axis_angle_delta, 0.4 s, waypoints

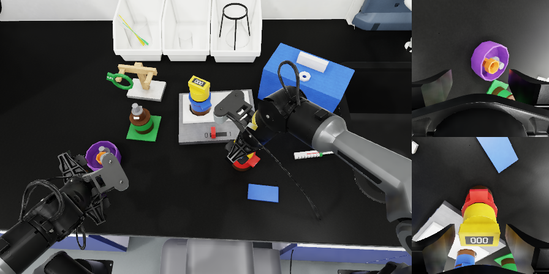R 298 -50 107, 19 20 -96, -75 67 0, 74. L 205 306 98, 56 22 -80, 69 42 60, 78. Camera -9 4 697, 48 6 -87, 4 -100 -4

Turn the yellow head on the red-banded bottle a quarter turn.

right position: 0.2 0.1 -2.0; rotation: -0.70 0.71 -0.07 0.8; gripper: 7.3
left position: 0.0 0.0 0.0; rotation: -0.42 0.89 0.19 0.1; gripper: 7.9
